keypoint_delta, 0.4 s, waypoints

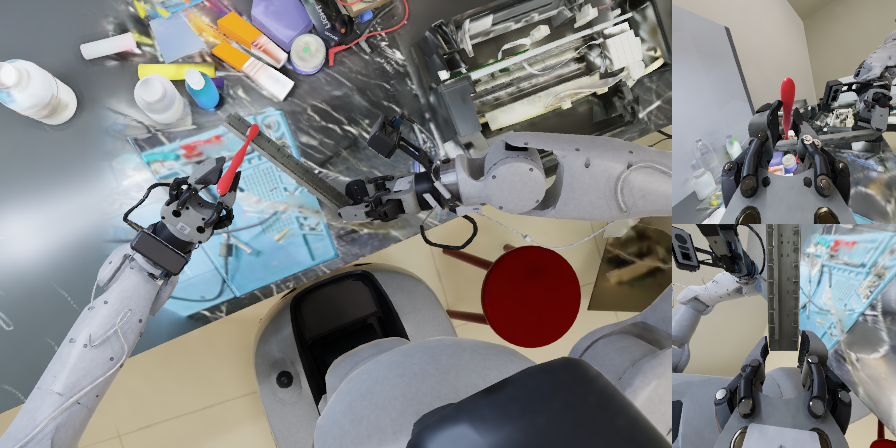R 102 809 26, -88 44 -17, 30 80 52, 43. L -69 718 65, 60 -51 62, 79 22 -57, 13. Camera 1039, 10 99 0, 99 -10 0

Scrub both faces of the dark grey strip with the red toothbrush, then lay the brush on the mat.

R500500500512535522487466477 L491497509490496506510502492
